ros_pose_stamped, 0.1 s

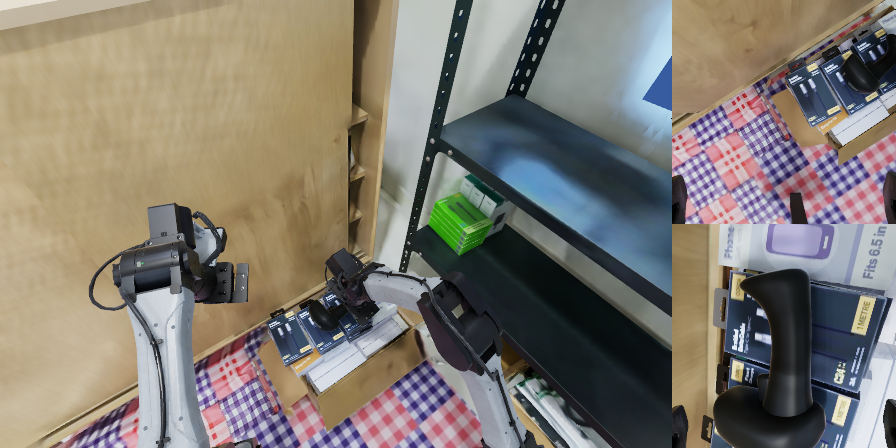R 407 29 381, 37 10 -93, -70 -62 -34, 98. L 272 291 688, 44 -1 -90, 0 -100 1, 98. Camera -90 72 1264, 66 -1 -75, -4 -100 -2
right_pose: {position: {x: 0.4066, y: 0.0294, z: 0.3815}, orientation: {x: -0.888, y: 0.417, z: -0.147, w: 0.124}}
right_gripper: {position: 0.0982}
left_pose: {position: {x: 0.2723, y: 0.2915, z: 0.6879}, orientation: {x: 0.974, y: -0.001, z: 0.227, w: 0.003}}
left_gripper: {position: 0.0982}

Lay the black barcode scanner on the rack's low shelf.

right_pose: {position: {x: 0.4114, y: 0.0340, z: 0.3597}, orientation: {x: -0.885, y: 0.424, z: -0.149, w: 0.124}}
right_gripper: {position: 0.0596}
